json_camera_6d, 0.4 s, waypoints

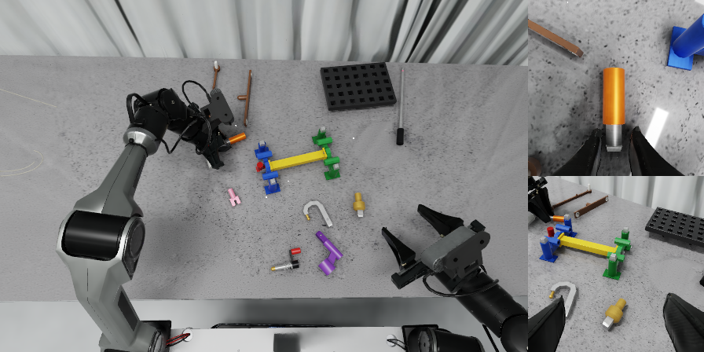R 247 81 592, -45 -61 65, 85 -52 10, 68. L -96 -79 810, 47 16 87, 42 83 -38, 20. Camera 740, 0 -37 -93
{"right": {"position": [0.247, 0.081, 0.592], "rotation": [-0.274, -0.598, -0.753, 0.850, -0.517, 0.101], "gripper": 0.068}, "left": {"position": [-0.096, -0.079, 0.810], "rotation": [0.780, -0.540, -0.316, 0.417, 0.826, -0.380], "gripper": 0.020}}

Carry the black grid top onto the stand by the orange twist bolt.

{"right": {"position": [0.241, 0.069, 0.586], "rotation": [-0.190, -0.662, -0.725, 0.858, -0.470, 0.204], "gripper": 0.069}, "left": {"position": [-0.096, -0.080, 0.808], "rotation": [0.779, -0.540, -0.319, 0.419, 0.826, -0.377], "gripper": 0.000}}
